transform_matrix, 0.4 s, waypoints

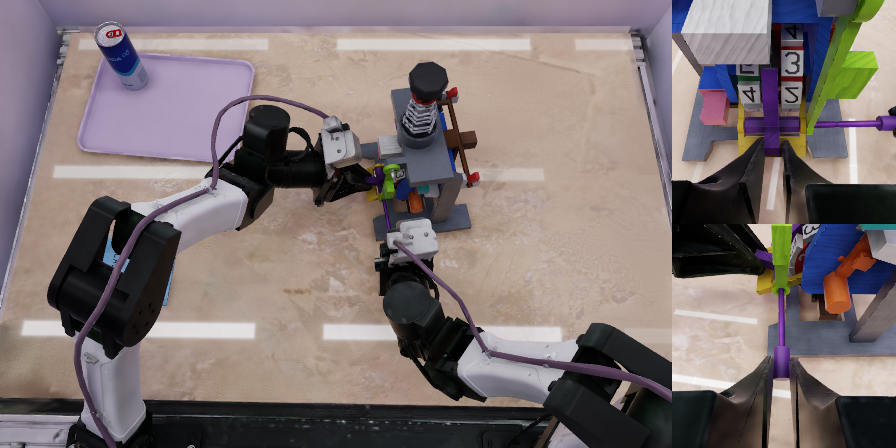R 302 -75 77, 95 15 -26, 16 -99 -1, 13. L 408 -32 81, 16 -95 -28, -99 -15 -3, 12. Camera 1 -10 907, 37 3 -93, 2 -100 -2
right matrix: 0.255 0.158 0.954 0.302 0.036 -0.987 0.154 -0.075 0.966 -0.005 -0.257 0.077; gripper: 0.013
left matrix: 0.018 -0.988 0.156 0.408 -0.282 -0.154 -0.947 -0.032 0.959 -0.027 -0.281 0.081; gripper: 0.012

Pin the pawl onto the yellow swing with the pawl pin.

right matrix: 0.247 0.155 0.956 0.307 0.044 -0.988 0.149 -0.077 0.968 0.005 -0.251 0.076; gripper: 0.000
left gripper: 0.000
